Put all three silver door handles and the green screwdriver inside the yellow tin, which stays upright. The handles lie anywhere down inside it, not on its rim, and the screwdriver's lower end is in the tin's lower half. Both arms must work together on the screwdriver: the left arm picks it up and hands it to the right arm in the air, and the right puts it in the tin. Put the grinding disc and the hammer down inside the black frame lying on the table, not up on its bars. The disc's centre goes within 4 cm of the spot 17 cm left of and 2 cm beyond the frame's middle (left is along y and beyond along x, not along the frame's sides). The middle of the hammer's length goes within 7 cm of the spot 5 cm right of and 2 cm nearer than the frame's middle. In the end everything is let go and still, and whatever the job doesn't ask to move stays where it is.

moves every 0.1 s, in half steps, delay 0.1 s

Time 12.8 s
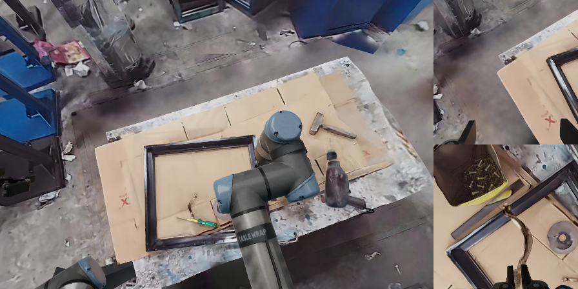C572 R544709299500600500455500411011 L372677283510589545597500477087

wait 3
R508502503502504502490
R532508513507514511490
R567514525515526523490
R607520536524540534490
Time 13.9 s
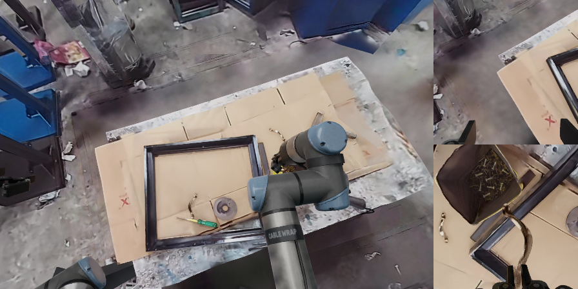C572 R560711305483598515437501423011 L372677283510589545597500477087

R634494507532538533490
R591496502522526520490
R554498500513516513490
R528500499507508505490
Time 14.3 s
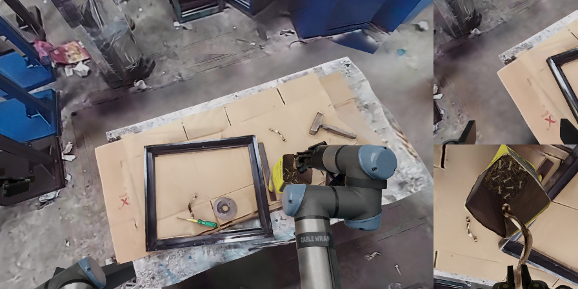C572 R577711307473591531424500435011 L372677283510589545597500477087

R514500498
R506502499
hold
hold
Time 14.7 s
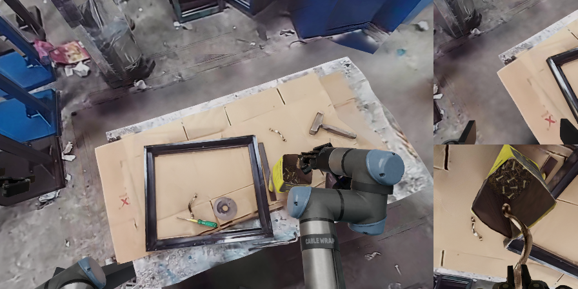C572 R579711306473590534422500437011 L372677283510589545597500477087

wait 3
R500522502
R501574508
R501642512
R501702508
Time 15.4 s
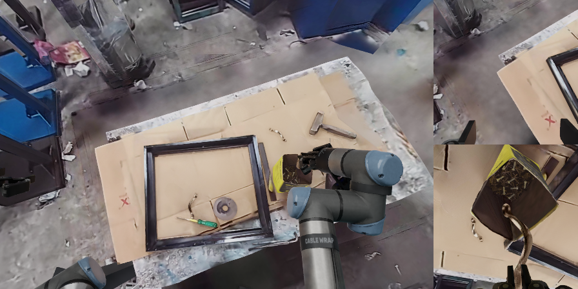C572 R580714307473590534422500437011 L372677283510589545597500477087

R500724500
R499700492
R499642490
R499588490
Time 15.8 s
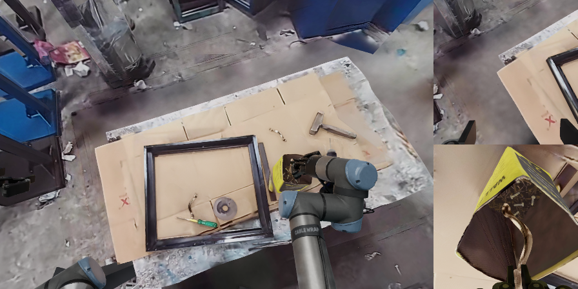C572 R580737307473590534422500437011 L372677283510589545597500477087

R499548494
R500524496
R500512498
R500506500
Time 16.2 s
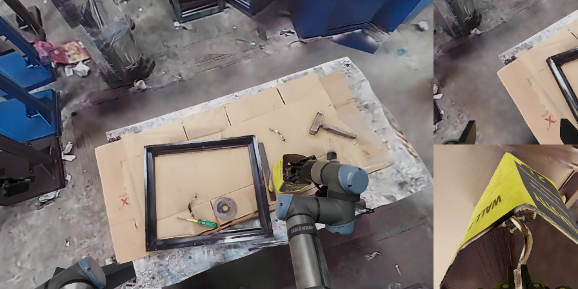C572 R579745307473590534422500437011 L372677283510589545597500477087

hold
hold
hold
hold
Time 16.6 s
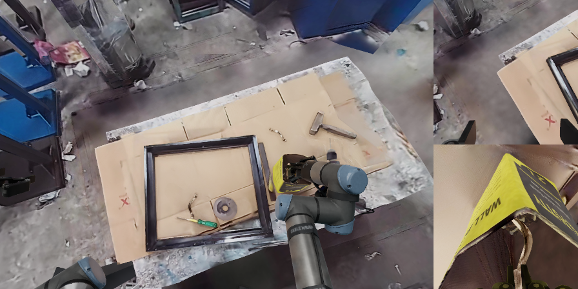C572 R579746306473590534422500437011 L372677283510589545597500477087

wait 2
R500498500500500500514
R500498500500500500514
R500496500500500500514
R500494500500500500514
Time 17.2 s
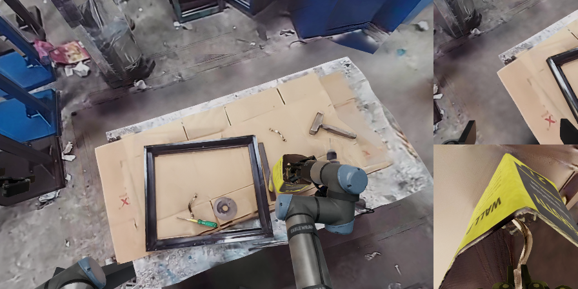C572 R579746306473590534422500437012 L372677283510589545597500477087

R500474500500500500513
R500456500
R496422498500502500500
R490396497498504498500
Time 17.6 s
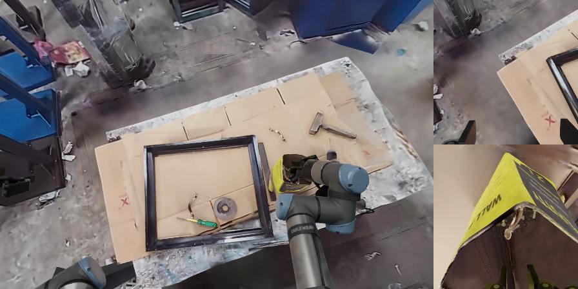C572 R579744306473590534422500437025 L372677283510589545597500477087

R473380491491510493500
R454372487487516489500
R446388484483518488500
R442404482483518488500
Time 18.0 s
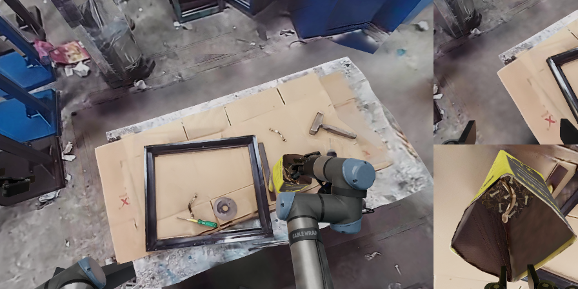C572 R577731306476592532420500440025 L372677283510589545597500477087

R456434487487514489500
R469458491491510493500
R483478494496506496500
R490488497
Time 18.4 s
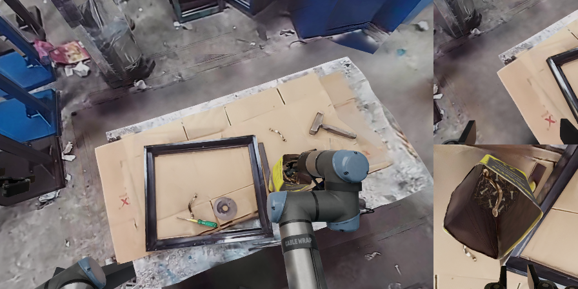C572 R572722304482594528417500445025 L372677283510589545597500477087

R494494499
R496496500
hold
hold
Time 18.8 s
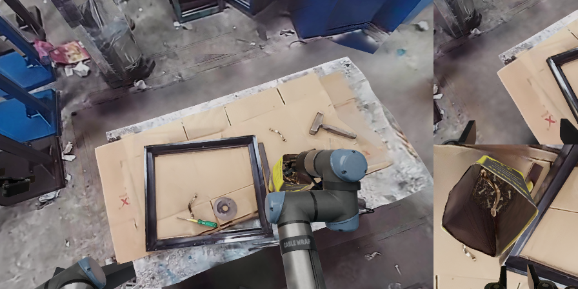C572 R571720304483595527416500446025 L372677283510589545597500477087

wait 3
R494506501498500500500
R476518503492504503500
R446536506483508508500
R410558506473516511500
R374580506461522514500
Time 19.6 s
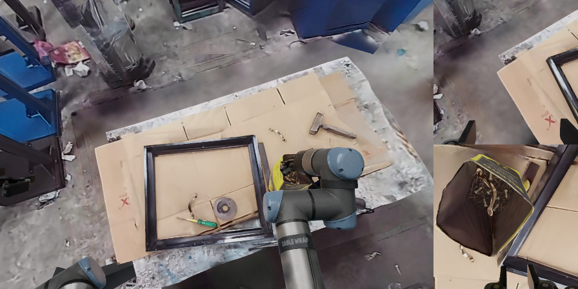C572 R568722304482595525415498447025 L372677283510589545597500477087

R339600502449530514500
R310618493439536513500
R288630479432540508500
R273638465426544502500
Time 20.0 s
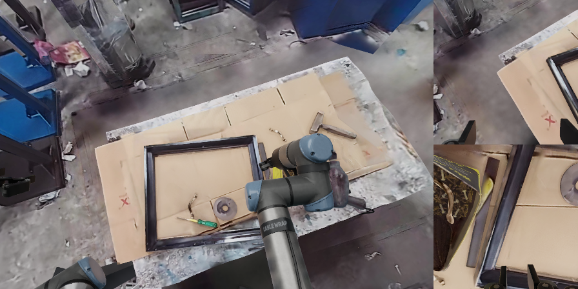C572 R550733305478597509410483459025 L372677283510589545597500477087

R323608467441534498500
R320610454439536493500
R318612442438538487500
R307618427433542479500
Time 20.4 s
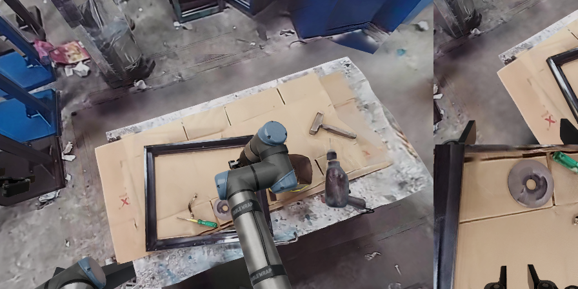C572 R526747301477596486405475480025 L372677283510589545597500477087

R303622413433544473500
R310616406434542467500
R328606404440540464500
R353592410448534464500
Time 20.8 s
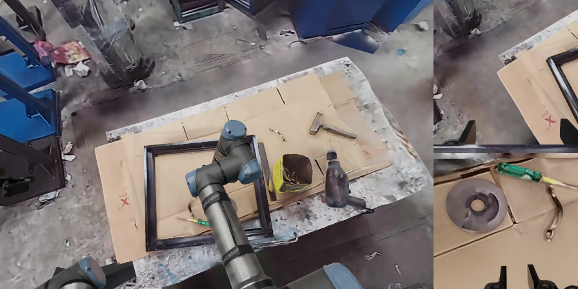C572 R503761292481591464402481503025 L372677283510589545597500477087

R383576422458528468500
R415556441469520475500
R447538460480512484500
R469522475489506489500
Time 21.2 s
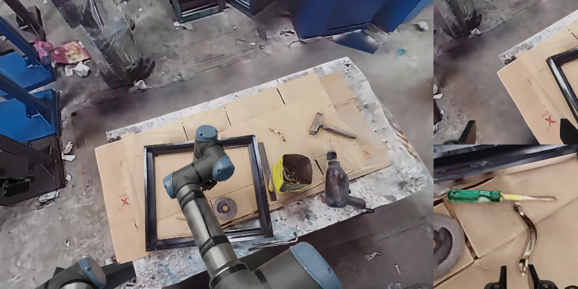C572 R488770282488585449402496517025 L372677283510589545597500477087

R485514488493504495500
R493508493
R498506496
R500504498
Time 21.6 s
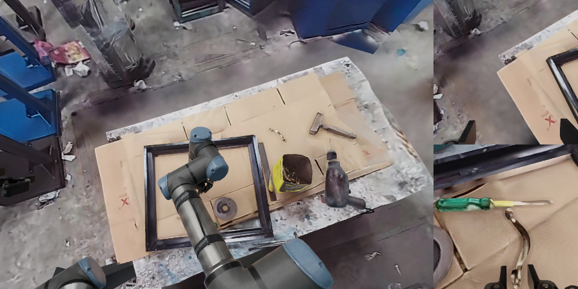C572 R485772280489584447402500519025 L372677283510589545597500477087

hold
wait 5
R500508498
R500524496
R499532494
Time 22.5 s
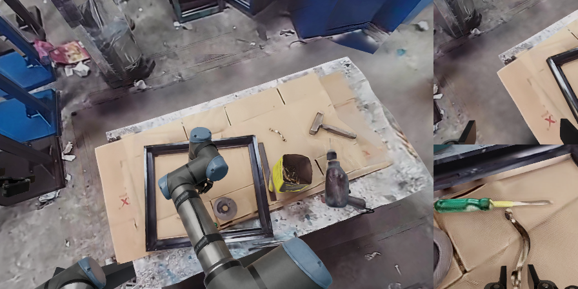C572 R485772280489584446402500520025 L372677283510589545597500477087

R501530494
R500522496
R500514496
R500508498
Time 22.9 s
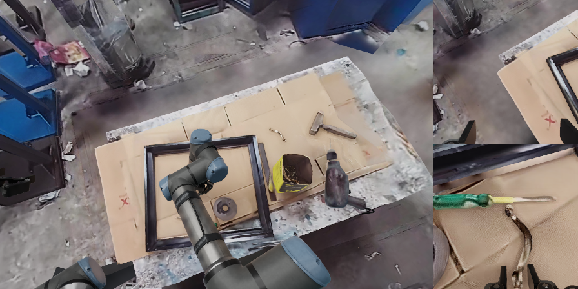C572 R485775280489584446402500520025 L372677283510589545597500477087

R500504498
hold
hold
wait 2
R500500500500500500475
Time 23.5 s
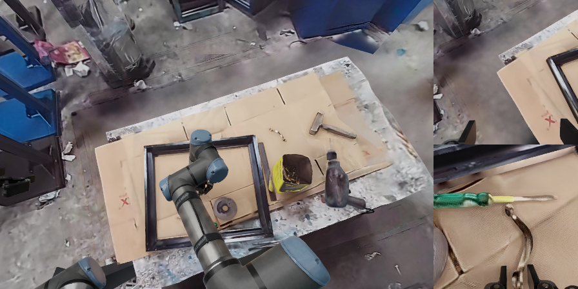C572 R485776279489584446402500520025 L372677283510589545597500477087

R500500500500500500475
R500500500500500500475
hold
R500500500500500500483
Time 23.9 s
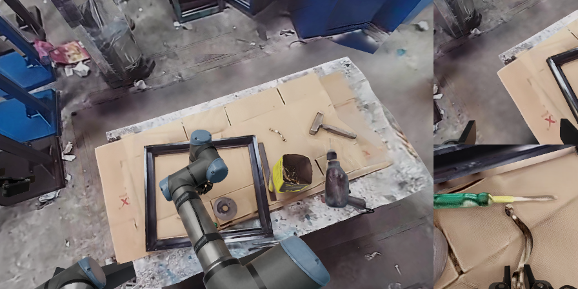C572 R485776279489584446402500520015 L372677283510589545597500477087

R500500500500500500489
R500500500500500500489
R500500500500500500489
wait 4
R504478502502498500490
R506454503
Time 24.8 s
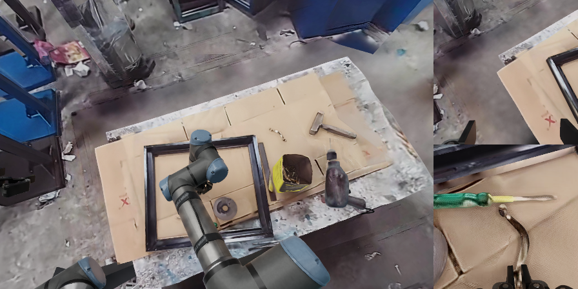C572 R485776279489584446402500520012 L372677283510589545597500477087

R531420509512490497490
R550388517522484498490
R579372523532474496490
R600364529538468496490
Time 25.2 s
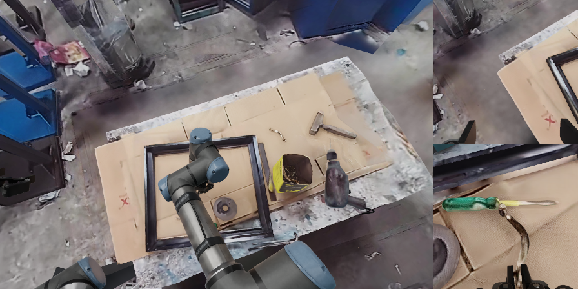C572 R488769280492586449401500516012 L372677283510589545597500477087

R614362534544464497490
R591394526534472498490
R596394528536470500490
R600392529538468500490
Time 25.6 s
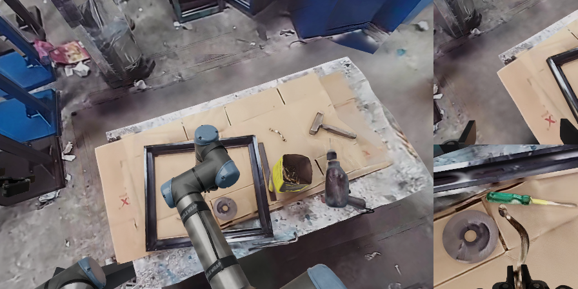C572 R499754284499593463400500503012 L372677283510589545597500477087

R610382532542466501490
R619372535545462503490
R594398528535470504490
R596394528537470506490
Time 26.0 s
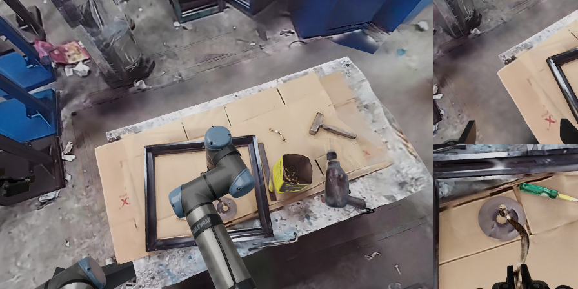C572 R512741287502598478401500489012 L372677283510589545597500477087

R600392527537468508490
R608380530541466509490
R616372533544462511490
R621368535544462513490
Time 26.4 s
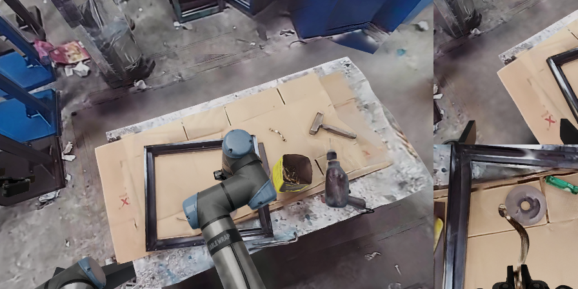C572 R523728291501600494403499476012 L371677283510589545597500477087

R593398526533470510490
R579412521529476509490
R568424517525478507490
R548444513519486506490
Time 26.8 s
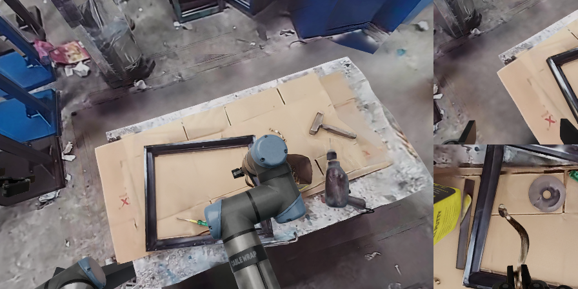C572 R535715294496600509407500463012 L371677283510589545597500477087

R533462508513490505490
R521476504506494503490
R510486503
R506492501
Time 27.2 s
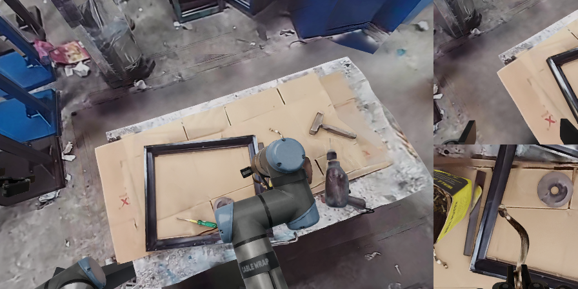C572 R540710296494599514409500458012 L371677283510589545597500477087

R504494500
R502494500
R502496500
hold
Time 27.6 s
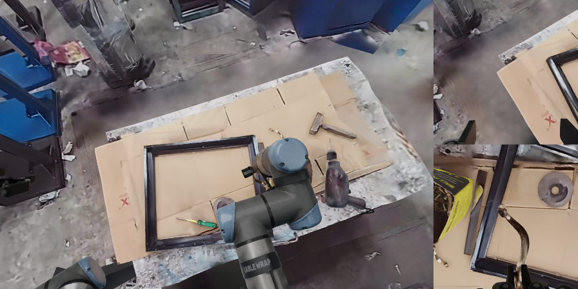C572 R540709296493599515409500457012 L371677283510589545597500477087

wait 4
R509502505502498502490
R534506516505494506490
R572510530509486513490
R616514544516478518490
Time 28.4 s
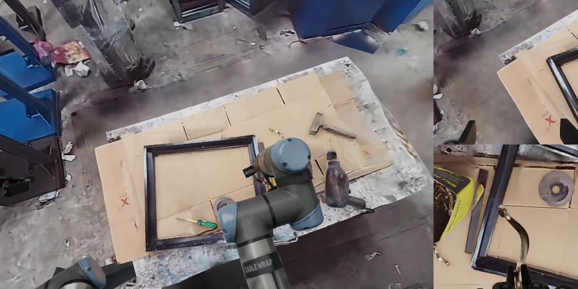C572 R542709296492598516410499457012 L371677283510589545597500477087

R655516553525472521490
R683512554531468523490
R695508549536468520490
R683504538536470516490
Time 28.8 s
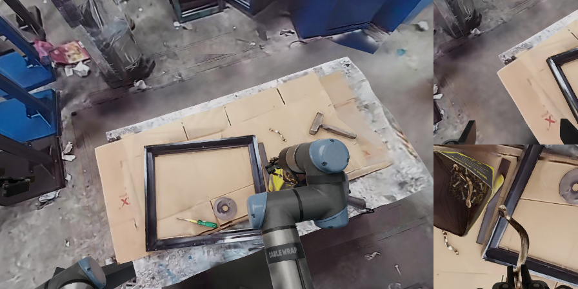C572 R558710302481596523415496447012 L371677283510589545597500477087

R648502526531476511490
R602502515521484506490
R561504507512490503490
R533504504506494501490
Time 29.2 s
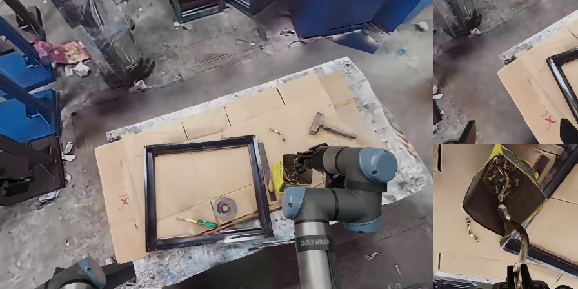C572 R577710306474591533421499438012 L371677283510589545597500477087

R516504502
R506504501
R502504502
hold
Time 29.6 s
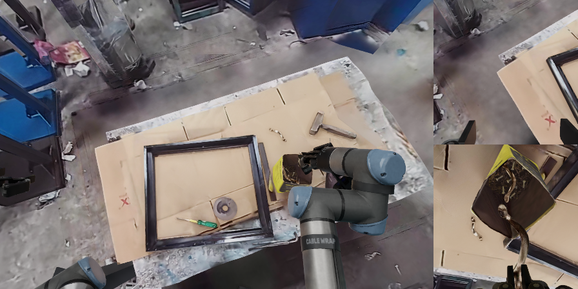C572 R579710306473590534422500437012 L371677283510589545597500477087

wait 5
R500522502
R501576508
R501646510
R501704506
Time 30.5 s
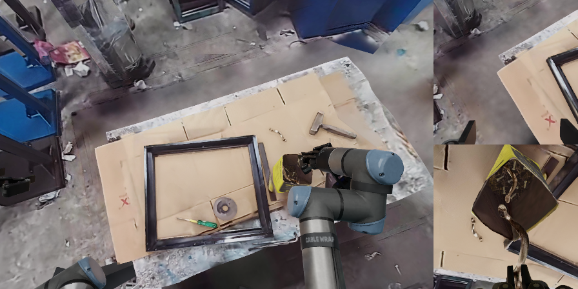C572 R580714307472590534422500437012 L371677283510589545597500477087

R500726498
R499700490
R499642488
R499588490
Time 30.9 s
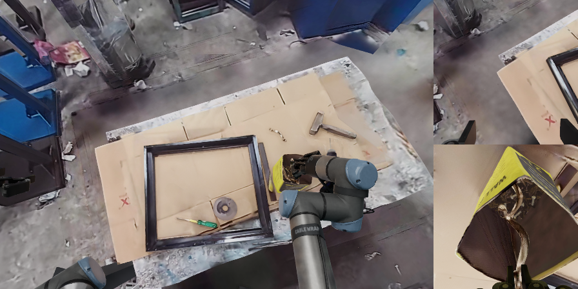C572 R580738308472590534422500437012 L371677283510589545597500477087

R499546492
R500522496
R500512498
R500506498
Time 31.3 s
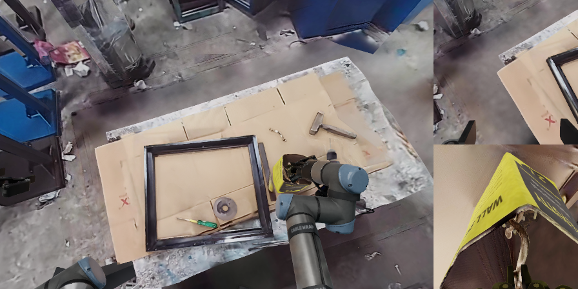C572 R580746307472590534422500437011 L371677283510589545597500477087

hold
hold
hold
hold
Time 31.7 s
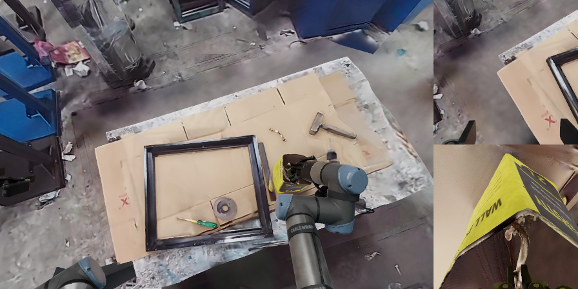C572 R580746306472590534422500437011 L371677283510589545597500477087

hold
R500496502500500500514
R500496500500500500514
R500494502500500500514
R500492502500500500514
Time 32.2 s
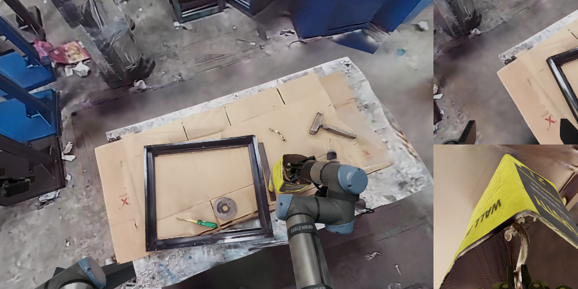C572 R580746306472590534422500437012 L371677283510589545597500477087

R500472502500500500513
R500454500
R501422506
R499394510498498496500
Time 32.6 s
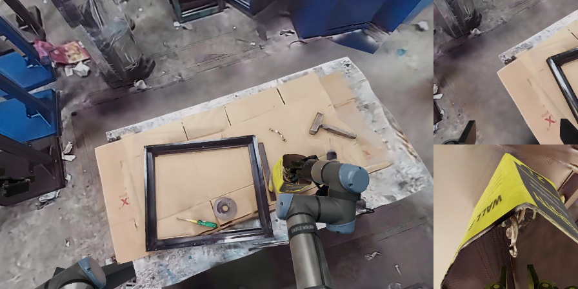C572 R580744306472590533422500437025 L371677283510589545597500477087

R497378528491494491500
R495370545486490485500
R494386553482486484500
R494402555482486484500
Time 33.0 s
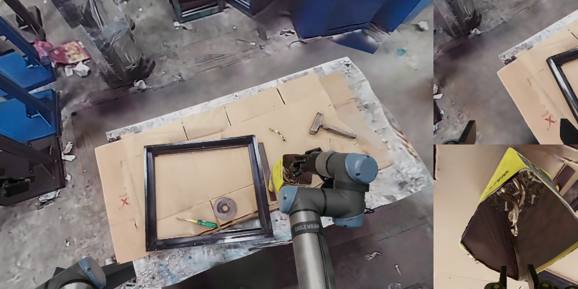C572 R579731310475592530424500435025 L371677283510589545597500477087

R497436543485490488500
R497462528491492491500
R498480516493496495500
R499492508
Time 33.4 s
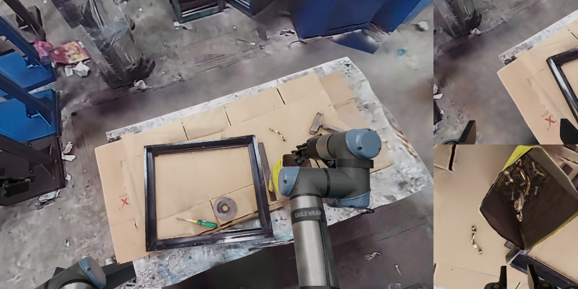C572 R579721315479595523427500432025 L371677283510589545597500477087

R500496504
hold
hold
hold
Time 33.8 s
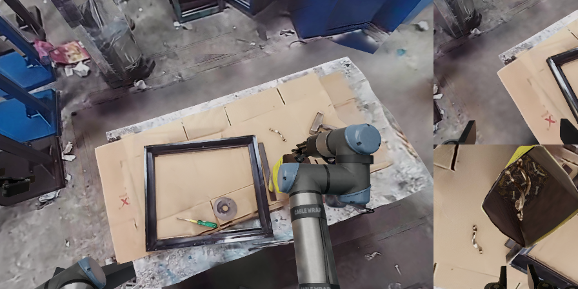C572 R579720316479595522427500431025 L371677283510589545597500477087

R501506506500500498500
R502520520495498492500
R505540544488494483500
R508566570481490472500
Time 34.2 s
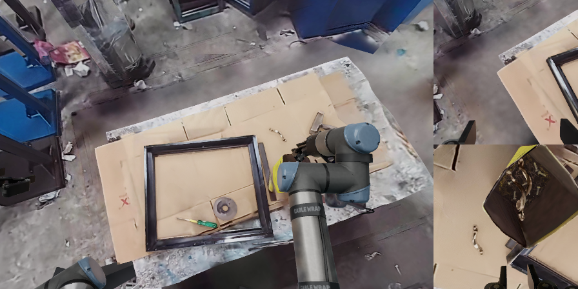C572 R579721317480596521428500431025 L371677283510589545597500477087

R510592593472484461500
R510614612464478450500
R508634622459472442500
R504646626456466434500
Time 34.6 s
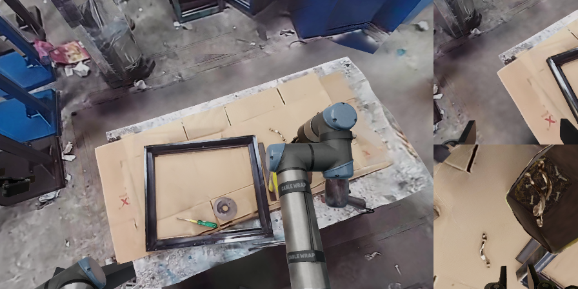C572 R580731327494599510432503427025 L371677283510589545597500477087

R500654625454462429500
R493656617454458427500
R488652608454454427500
R480644595456454430500
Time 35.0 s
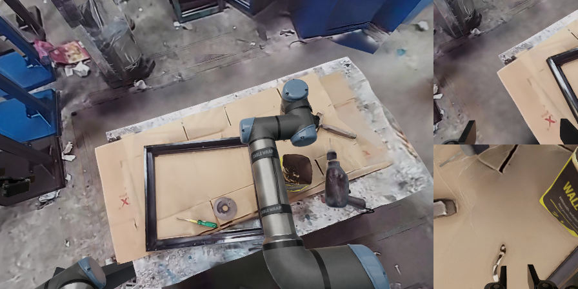C572 R580749342522597492445506417025 L371677283510589545597500477087

R477630581461454436500
R475612565466458443500
R477590551471464453500
R482566536478472466500
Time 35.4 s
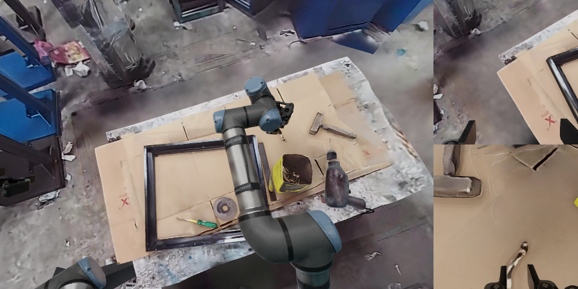C572 R578765353550585483463503407025 L371677283510589545597500477087

R488542521485482477500
R493524513492490487500
R497514506497494492500
R498506502
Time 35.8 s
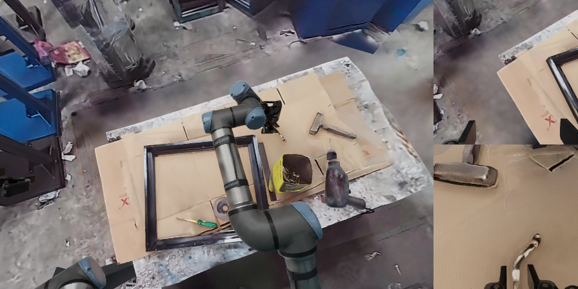C572 R576771356561577482472500404025 L371677283510589545597500477087

R500504502
hold
hold
hold
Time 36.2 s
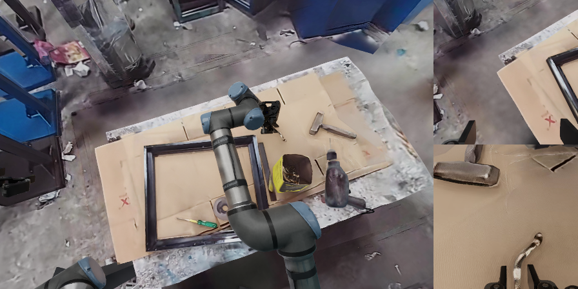C572 R576772356562576483473500404025 L371677283510589545597500477087

hold
hold
hold
hold
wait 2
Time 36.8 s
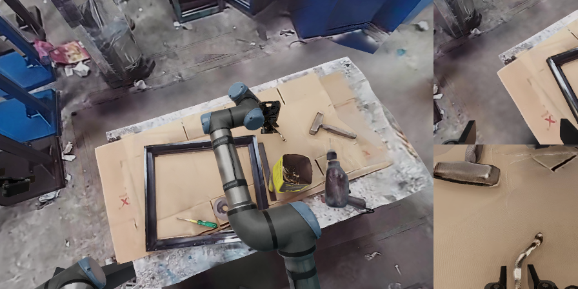C572 R576772356562576483473500404025 L371677283510589545597500477087

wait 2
R500502500
R500504500
R500506500
R500508500
R500510500
R500512498
R500514498
R500514498
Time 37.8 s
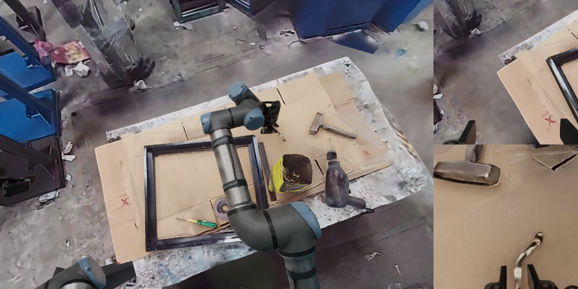C572 R576772356562576483473500404025 L371677283510589545597500477087

R500514498
R500512500
R500512500
R500512500
